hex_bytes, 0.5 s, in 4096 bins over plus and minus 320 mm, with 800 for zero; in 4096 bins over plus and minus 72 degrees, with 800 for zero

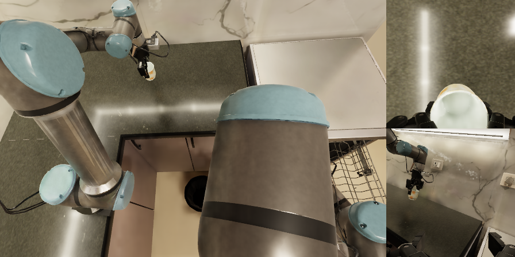R 237 626 249, -43 12 90, 86 -25 44, 88. L -268 723 671, 0 100 1, 1 1 -100, 66. Camera 1662, -6 89 44, 100 7 0

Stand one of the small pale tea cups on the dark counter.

6E981F7579627945FD001800800800800800800B52
